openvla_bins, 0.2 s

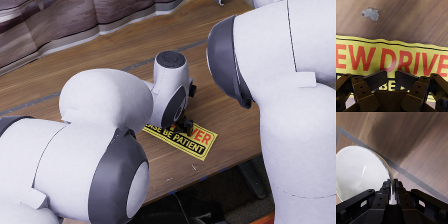R 307 -147 1010, -26 37 89, 78 62 -3, 6. L 13 57 1032, 2 55 83, 92 32 -23, 17. Camera 897, 0 -55 -84

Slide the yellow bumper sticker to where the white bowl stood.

128 128 128 128 128 128 1 141 129 128 127 111 102 51
